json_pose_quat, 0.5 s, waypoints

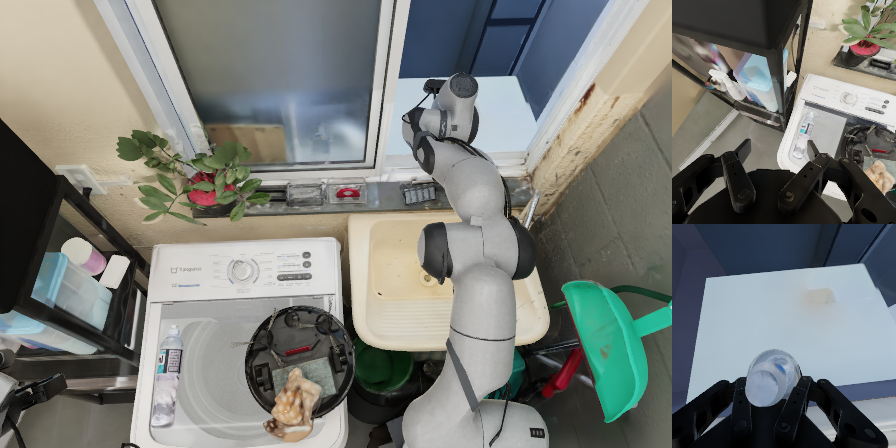R 802 -703 373, 38 -17 -91, -41 -91 0, 60. L 348 390 591, 46 0 -89, 0 -100 0, 88. Camera 51 -84 1406, 45 -17 -88, -35 -93 0
{"right": {"position": [0.802, -0.703, 0.373], "rotation": [0.046, 0.955, -0.206, 0.211], "gripper": 0.060}, "left": {"position": [0.348, 0.390, 0.591], "rotation": [0.001, 0.972, 0.001, 0.235], "gripper": 0.088}}

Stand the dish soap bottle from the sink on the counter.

{"right": {"position": [0.804, -0.702, 0.360], "rotation": [0.048, 0.952, -0.201, 0.225], "gripper": 0.020}}
